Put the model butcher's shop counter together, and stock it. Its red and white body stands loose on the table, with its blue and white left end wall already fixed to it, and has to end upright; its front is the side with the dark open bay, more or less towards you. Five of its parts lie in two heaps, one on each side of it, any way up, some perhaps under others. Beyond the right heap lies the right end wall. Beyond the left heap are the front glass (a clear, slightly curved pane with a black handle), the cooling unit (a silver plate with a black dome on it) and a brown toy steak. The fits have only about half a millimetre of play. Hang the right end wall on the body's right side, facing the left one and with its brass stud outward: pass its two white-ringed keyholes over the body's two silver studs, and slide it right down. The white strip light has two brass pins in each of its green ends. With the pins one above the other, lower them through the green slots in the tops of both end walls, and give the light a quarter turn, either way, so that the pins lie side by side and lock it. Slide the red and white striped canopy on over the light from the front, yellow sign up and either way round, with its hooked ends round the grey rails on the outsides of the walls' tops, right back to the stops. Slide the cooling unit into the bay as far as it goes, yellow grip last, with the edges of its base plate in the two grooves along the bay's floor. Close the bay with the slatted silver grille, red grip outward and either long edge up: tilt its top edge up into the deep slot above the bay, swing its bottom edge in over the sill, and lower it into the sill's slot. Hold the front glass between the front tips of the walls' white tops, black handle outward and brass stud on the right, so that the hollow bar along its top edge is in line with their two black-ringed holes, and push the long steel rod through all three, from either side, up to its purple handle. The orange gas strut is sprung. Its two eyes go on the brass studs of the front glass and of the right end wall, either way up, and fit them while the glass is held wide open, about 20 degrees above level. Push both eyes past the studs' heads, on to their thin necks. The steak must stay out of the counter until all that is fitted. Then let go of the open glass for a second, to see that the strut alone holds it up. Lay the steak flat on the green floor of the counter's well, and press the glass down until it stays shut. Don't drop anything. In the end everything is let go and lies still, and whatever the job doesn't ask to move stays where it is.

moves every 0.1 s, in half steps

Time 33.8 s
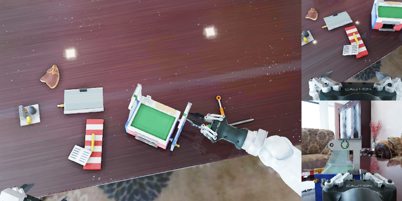C569 R528758339409503540540499591016e633701248 L433740278518586548594500465101e388647163

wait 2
R499502498
R497502497
R491500502
R488500506e489522485
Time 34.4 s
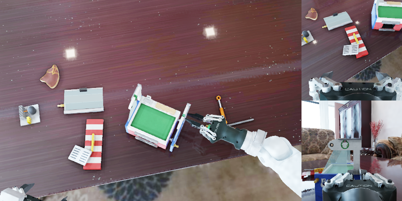C569 R527758339408503540540499592016e632702247 L433740278518586548594500465101e388647163

R490498506e488524481
R495498505
R491500504
R488500506
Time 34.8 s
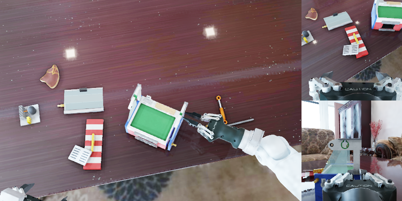C569 R525758340409503540540500591016e630705245 L433740278518586548594500465101e388647163

R486500507e488518491
R493500504e490516489
hold
hold
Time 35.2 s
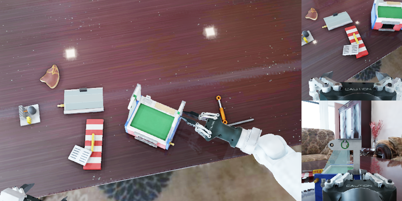C569 R523758340409503540540500591016e629707244 L433740278518586548594500465101e388647163

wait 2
R500502502
R498502501501500502490
R498506501
R501510502e484520488
R501514502e483524486
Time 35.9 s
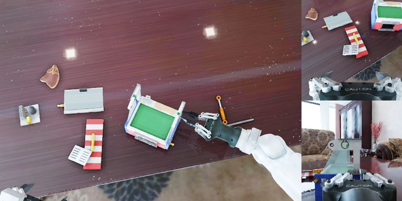C569 R523759341408501540540499592016e627709243 L433740278518586548594500465101e388647163

R502518500
R500512500
R500504500
Re495506495
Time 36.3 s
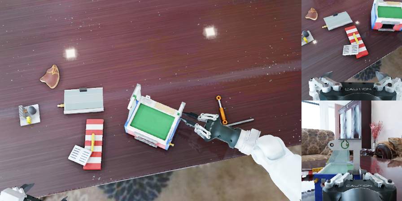C569 R523761341408501540540499592016e625711243 L433740278518586548594500465101e388647163

Re496506493
hold
hold
hold
R500502500500500500514
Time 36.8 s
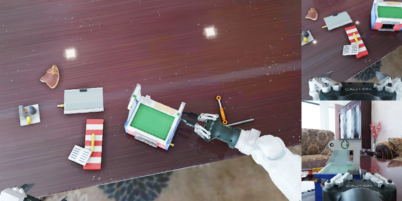C569 R523761341408501540540499592016e625712242 L433740278518586548594500465101e388647163

R500502500500500500508
R500502500500500500506
hold
hold
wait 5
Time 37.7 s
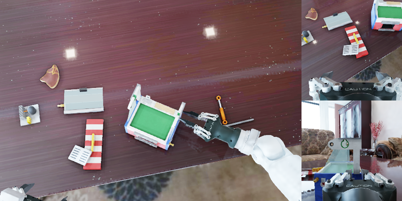C569 R523761341409501540540499591023e625712241 L433740278518586548594500465101e389646162

R526500487 L490496483510494492460
R551500477 L477492466522488485460
R565492470496498489500 L469498450524484483460
R559480467494496482500e563448459 L476498453523486483460e573496398
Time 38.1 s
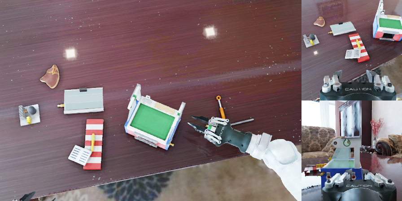C569 R533761336408507539539499592023e631706238 L429738273522575562596496472055e398642148

R536474476497498487500e541466466 L485500466513490489462e554520428
R523472472493496484500 L482500479517488488474
R524468469490492473500 L481496485526486485489
R533454471491492469500 L472508487528482486500e543526455
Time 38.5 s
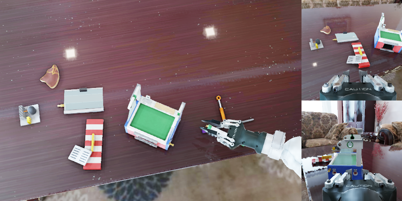C569 R541756331410524536536499593023e642693234 L425737269522562575597490479024e407645136

R526454467490492471500 L479510501527482488500e530540468
R525458463491490469500 L486514517527482488500
R527456465491490469500 L486516525529482490500
R527456465490492471500 L490520535529482490500
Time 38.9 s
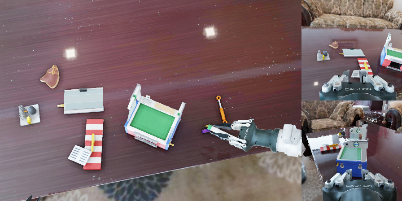C569 R548749324416547528531499595023e652673234 L422738274516541590598486489023e409654135

R527458465490492471500 L492522541528482492500
R528458468491492469500 L497524549528484494500
R528456468491492469500 L498526553528482494500
R513470480494494482500 L495530558526482494500e512620527
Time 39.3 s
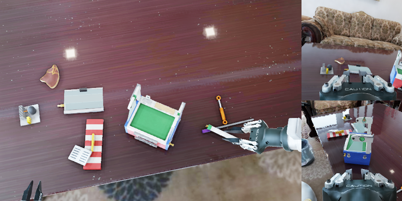C569 R554743318427565520526500597023e655656234 L421741286505520598599483499023e405670142

R497486493 L494534560524484495500e546640515
R496498499 L492526543517486496500
L488528544511488498500
L483532556510486500500
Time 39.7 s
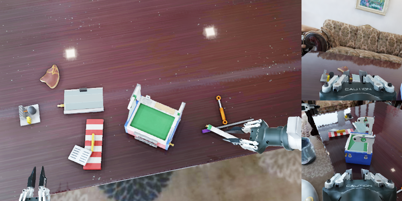C569 R554742317427566519525500597023e655655234 L420746297496507600598481506023e412692146

L480534561510486500500e556602532
L477540554502488500500e548582532
L471540555495490503500
L471538555493492504500
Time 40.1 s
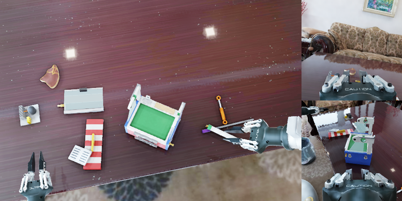C569 R554741317427566519525500597023e655655234 L415753309488506599598483513023e419707154

L470542550485494505500
L466546548478496505500
L465534545480496506500
L463536545478496507500
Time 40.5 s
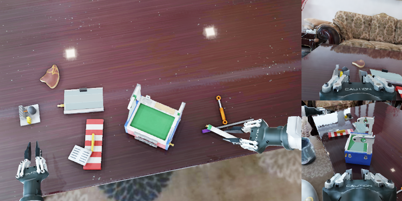C569 R554741317427566519525500597023e655655234 L408761319484520597598489518023e417711163

L466538541476498507500
L467530535480498506500
L481518520489500504500
L488518516489500502500
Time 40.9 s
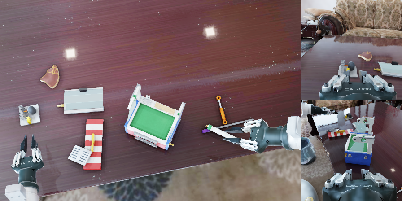C569 R554741317427566519525500597023e655655234 L403766325483531593598495520023e414712170

L486522517487500501500
L483514519489498502500
L487514513491498502500e502508519
L491512512493500503500
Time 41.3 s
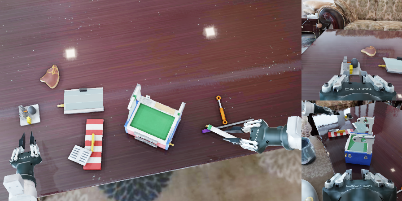C569 R554741317427566519525500597023e655655234 L400769328481538591598498521023e413713174

L493510511493500503500
L493510511
L494510509496500501500
L492512508494500501500
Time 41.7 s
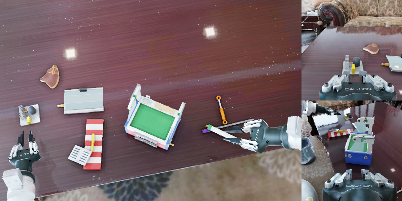C569 R554741317427566519525500597023e655655234 L398771330481541589598500521023e412714177

L498506508
hold
L502504499
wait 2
L498518518
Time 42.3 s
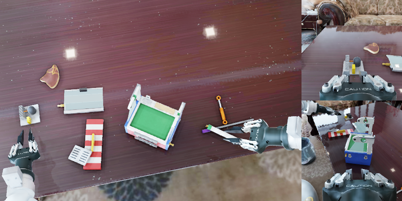C569 R554741317427566519525500597023e655655234 L398772332481542589598500521023e412714179

L494530534
L493528531
L493524523
L495520521
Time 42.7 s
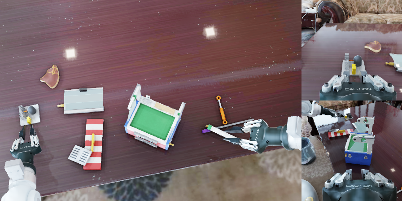C569 R554741317427566519525500597023e655655234 L397777337481542589598500521023e414717185

L495516521
L496514518
L498508510
L500504510
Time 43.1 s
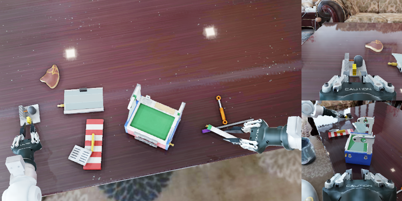C569 R554741317427566519525500597023e655655234 L396779340481542589598500521023e415719189

L499504512
L499504514
L499508514
L499506512
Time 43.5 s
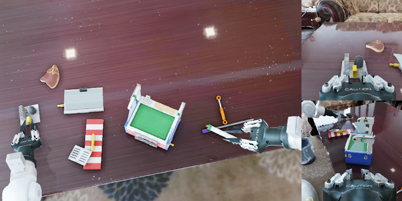C569 R554741317427566519525500597023e655655234 L395780343481542589598500521023e415719191

L501502506
hold
hold
hold
L501498502500500502476
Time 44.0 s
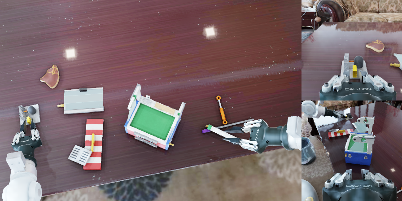C569 R554741317427566519525500597023e655655234 L395781343481542589598500521019e416720192

L501498502500500502476
L501498502500500500486
L502500500500500500492
L500500500500500500492
L500500500500500500492
L500476500
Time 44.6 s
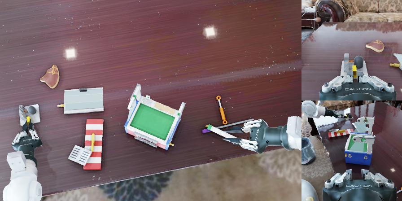C569 R554741317427566519525500597023e655655234 L396780343481542589598501521009e415719191

L500454500
L511422496502506500492
L527410490502512500492
L549432483502516500492
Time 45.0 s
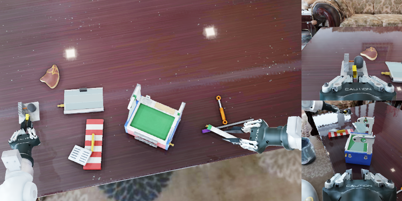C569 R554741317427566519525500597023e655655234 L400767341486543589599501515009e411715187

L562460480502516500492
L570482473500516500492
L543486483502512500492
L543490483502510500492
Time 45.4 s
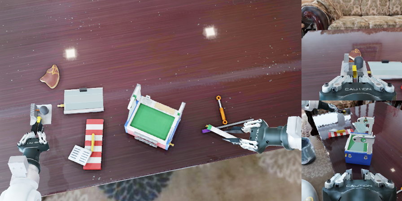C569 R554741317427566519525500597023e655655234 L411764337494542591600501506009e409712181

L553496477500510500492
L570496473500512500492e508500473
L543494483500508500492e508502481
L545494484500506498492
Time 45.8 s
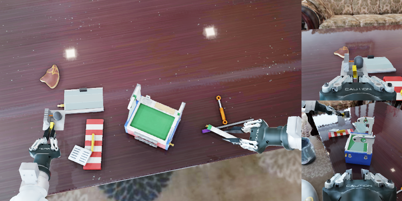C569 R554741317427566519525500597023e655655234 L422764333501543591600500499009e410712177

L552492479502508500492
L570498471502510500492
L545498482500506500492
L545496484500506500492
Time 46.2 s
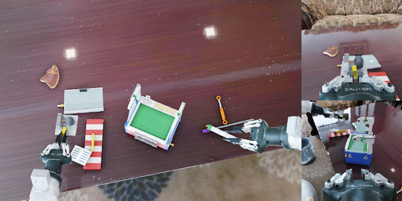C569 R554741317427566519525500597023e655655234 L433763328505542591600500494009e411712174

L554496478502508500492
L573500470500512500492
L545500482500506500492
L545496484500506500492
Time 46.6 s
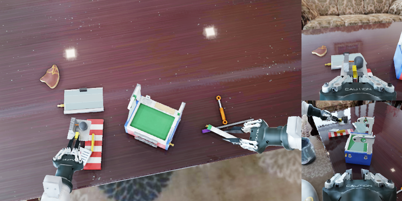C569 R554741317427566519525500597023e655655234 L443763324510542590599501488009e412711172

L556498478500508500492
L572498472500510500492
L545498482500506500492
L545498482500508498492
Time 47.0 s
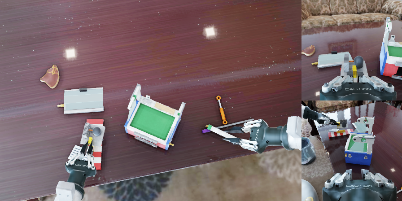C569 R554741317427566519525500597023e655655234 L454763320515542589599500483009e413711170

L555498476500508500492
L571502469500510500492e518508484
L547498482500506500492e517508488
L545502482500508498492
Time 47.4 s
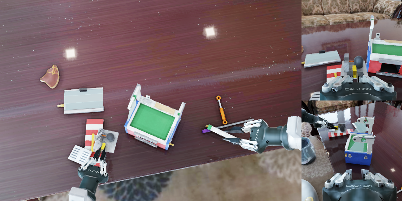C569 R554741317427566519525500597023e655655234 L465763315520542588597500477009e415713168

L556504478502510500492
L571510469500512500492
L568516473500512498492
L559522477500512498492
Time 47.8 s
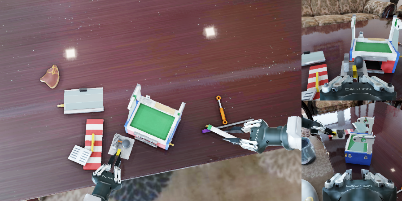C569 R554741317427566519525500597023e655655234 L478765310528541587595500469009e416713167

L551528477498512500492
L530518486500508502492
L520518492500506500492
L518522494500506500492
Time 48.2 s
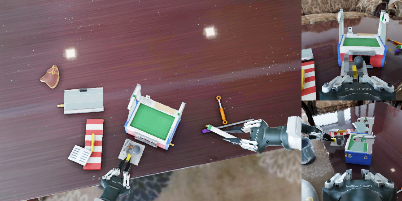C569 R554741317427566519525500597023e655655234 L485770307533542585593500464009e417714168

L516526493500506500492
L512522494500506500492
L507518496
L507514497500504500492
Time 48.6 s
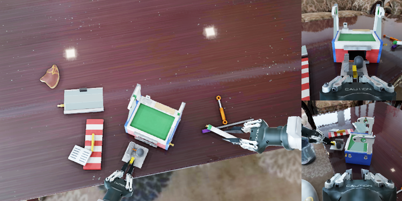C569 R554741317427566519525500597023e655655234 L487773306536542583592500460009e418715169

L509512496
L507512497500502502492e509506498
L509514496500504500492
L503510497
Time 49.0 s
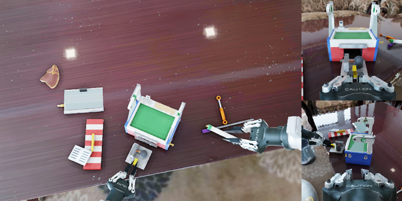C569 R554741317427566519525500597023e655655234 L490775305538542582591500458009e419716169

L496508499
hold
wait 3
L504502509
L506504518500498500492
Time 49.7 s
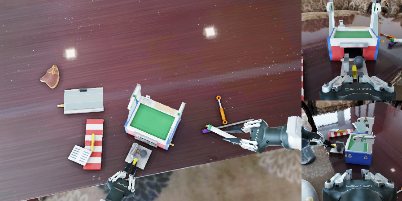C569 R554741317427566519525500597023e655655234 L490776306538542582591500458009e419717170

L508504518
L504504507
L504504507
L506506510500498502492
